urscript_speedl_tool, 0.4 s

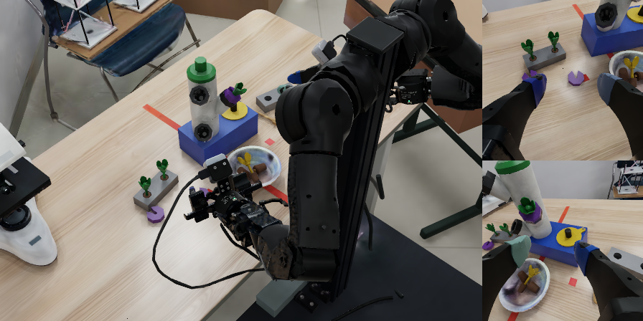R 101 922 1055, -91 26 33, 38 19 91, 49. L -70 981 813, -45 40 80, 87 0 49, 56. Camera 1126, 0 74 67, 100 0 0

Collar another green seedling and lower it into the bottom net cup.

speedl(in_tool([-0.006, 0.085, -0.112, -0.02, -0.08, -0.28]), a=5) # right
rq_move(128) # right
speedl(in_tool([-0.092, 0.037, 0.078, 0.10, -0.18, -0.05]), a=5) # left
rq_move(109) # left
